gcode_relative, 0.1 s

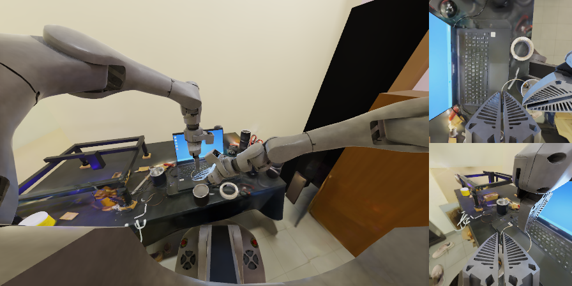R 206 122 144, 27 74 -62, 94 -35 0, 11. L 282 125 150, 0 1 -100, -95 -30 0, 3. Base. Camera -236 26 613, 86 0 -51, 0 -100 0

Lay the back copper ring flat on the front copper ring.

T1 G91 G1 X0.1 Y0.1 Z0.4 A0.0 B0.0 C0.0 S0.0
T2 G91 G1 X-0.6 Y-0.3 Z-0.2 A0.0 B0.0 C0.0 S1.2
